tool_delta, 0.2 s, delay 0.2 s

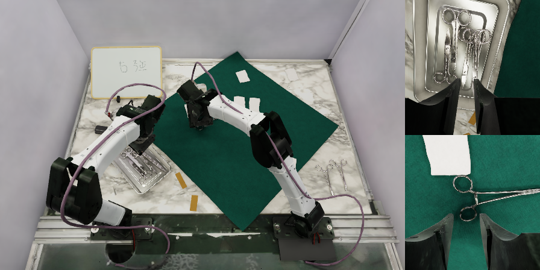R -3 918 574, -6 89 45, 99 -1 16, 38. L -208 836 423, -38 89 27, 59 1 80, 22. Camera 946, 1 87 49, 100 -1 0

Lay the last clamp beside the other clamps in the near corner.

R493501513500499500501 L500500500500500500499
